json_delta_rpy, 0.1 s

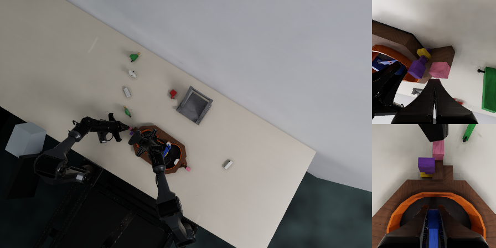R 301 137 48, 4 51 -86, 100 -7 0, 12. L 309 237 75, 32 -55 -77, 55 77 -33, 0. Camera 399 -84 1314, 7 5 -100, 50 -86 -1

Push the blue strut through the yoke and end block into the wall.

{"right": {"position": {"x": -0.1, "y": -0.1, "z": -0.4}, "grip": 0.00}, "left": {"position": {"x": 0.1, "y": 0.3, "z": -4.1}, "rotation": {"roll": 0.1, "pitch": 0.0, "yaw": -0.1}}}
